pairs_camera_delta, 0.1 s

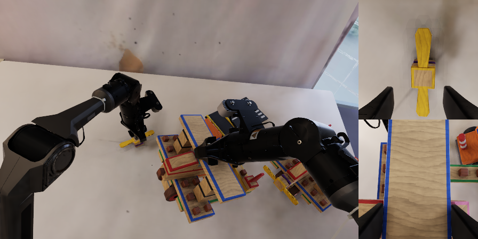R 72 71 535, -54 19 82, 84 -1 55, 63. L -147 34 796, -5 52 85, 47 77 -44, 51. Camera 733, 0 -61 -79

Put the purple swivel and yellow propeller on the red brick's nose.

R: grip=-41 | L: position x=+0 y=+10 z=+8 rotation rx=-3.2 ry=+0.9 rz=-0.8 grip=+3
